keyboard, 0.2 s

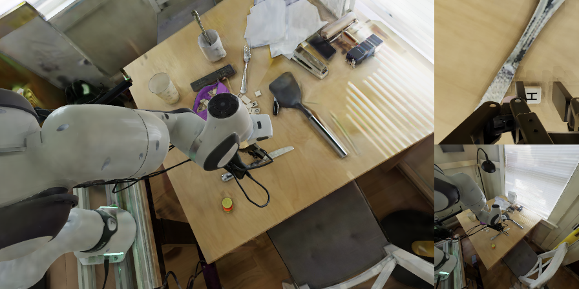R -142 844 280, 0 100 -1, -78 0 62, 33. Camera 868, -27 90 34, 96 29 0

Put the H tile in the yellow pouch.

> x1
